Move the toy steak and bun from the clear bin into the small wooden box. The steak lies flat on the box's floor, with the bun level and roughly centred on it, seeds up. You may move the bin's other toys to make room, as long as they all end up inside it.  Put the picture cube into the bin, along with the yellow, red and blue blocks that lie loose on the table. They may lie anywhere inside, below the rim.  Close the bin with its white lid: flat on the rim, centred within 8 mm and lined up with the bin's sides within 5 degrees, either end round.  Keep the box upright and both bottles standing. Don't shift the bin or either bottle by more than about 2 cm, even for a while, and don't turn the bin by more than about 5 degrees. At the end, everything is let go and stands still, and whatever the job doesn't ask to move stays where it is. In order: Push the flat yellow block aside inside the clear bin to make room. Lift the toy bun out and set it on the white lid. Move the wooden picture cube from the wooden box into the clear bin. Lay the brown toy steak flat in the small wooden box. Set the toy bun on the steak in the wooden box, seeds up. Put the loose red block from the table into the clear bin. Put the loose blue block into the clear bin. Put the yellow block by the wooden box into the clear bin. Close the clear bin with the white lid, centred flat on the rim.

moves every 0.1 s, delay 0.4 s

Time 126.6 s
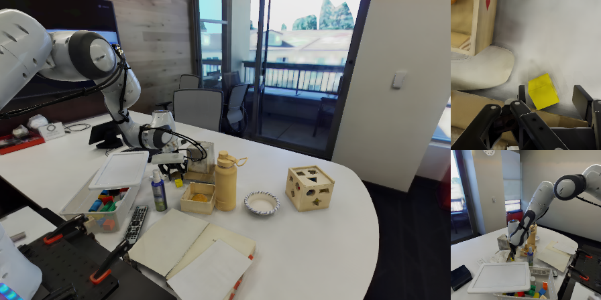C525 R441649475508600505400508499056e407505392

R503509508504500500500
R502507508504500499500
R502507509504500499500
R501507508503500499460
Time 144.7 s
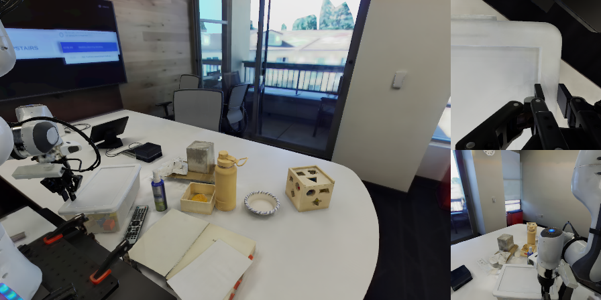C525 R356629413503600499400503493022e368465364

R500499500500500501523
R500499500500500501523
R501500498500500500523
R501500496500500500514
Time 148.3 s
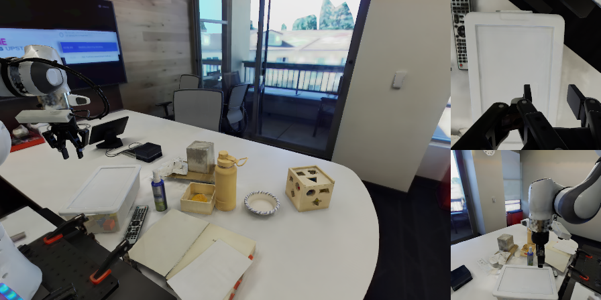C525 R367588420501600494400500492045e384449332

hold
hold
hold
hold
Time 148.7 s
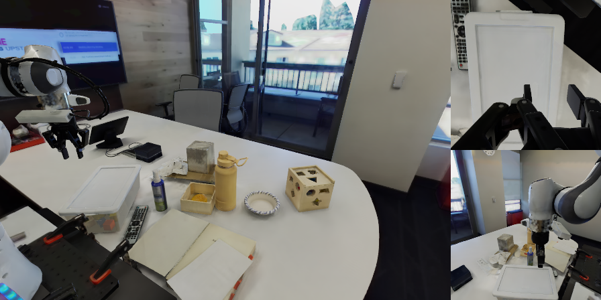C525 R367588420501600494400500492045e384449332

hold
hold
hold
hold
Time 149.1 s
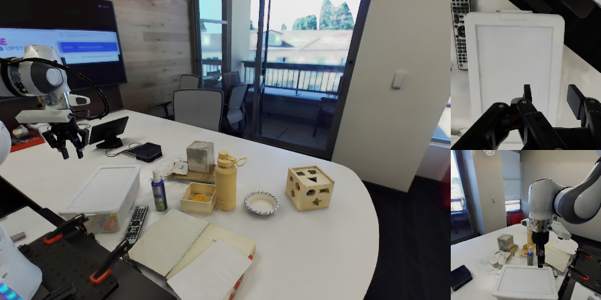C525 R367588420501600494400500492045e384449332

done
